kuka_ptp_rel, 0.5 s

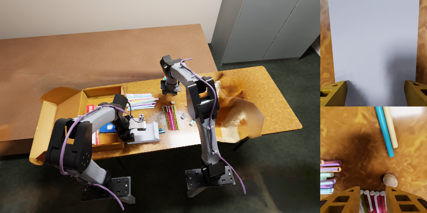R joints 15 129 106 -60 -3 21, 446 -101 62, 11 8 -99, -9 -99 -9, 24. L joints -16 93 49 -42 18 73, 245 105 41, -1 -31 -95, -100 1 1, 60. Camera -128 -14 854, 53 -3 -85, -10 -99 -2

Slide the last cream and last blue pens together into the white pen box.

R: PTP_REL {A1 -1.23, A2 3.08, A3 4.60, A4 -0.28, A5 -0.08, A6 -9.19}
R: GRIP(25.3)
L: PTP_REL {A1 0.00, A2 0.10, A3 -0.10, A4 0.20, A5 0.00, A6 0.00}
L: GRIP(60.4)
